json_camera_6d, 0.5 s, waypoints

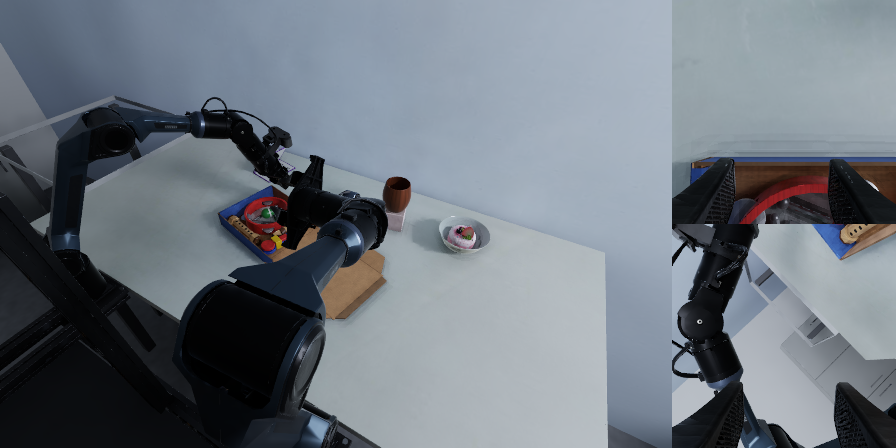R -99 -51 634, -63 -22 75, -31 95 1, 45. L -162 -126 977, 32 45 84, 70 48 -53, 47. Camera 657, 0 -74 -67
{"right": {"position": [-0.099, -0.051, 0.634], "rotation": [0.713, 0.224, 0.664, -0.312, 0.950, 0.014], "gripper": 0.045}, "left": {"position": [-0.162, -0.126, 0.977], "rotation": [0.638, -0.753, 0.162, 0.701, 0.482, -0.525], "gripper": 0.047}}

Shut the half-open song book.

{"right": {"position": [-0.099, -0.051, 0.635], "rotation": [0.713, 0.223, 0.664, -0.311, 0.950, 0.015], "gripper": 0.046}, "left": {"position": [-0.208, -0.224, 1.066], "rotation": [0.574, -0.813, 0.091, 0.725, 0.454, -0.519], "gripper": 0.047}}
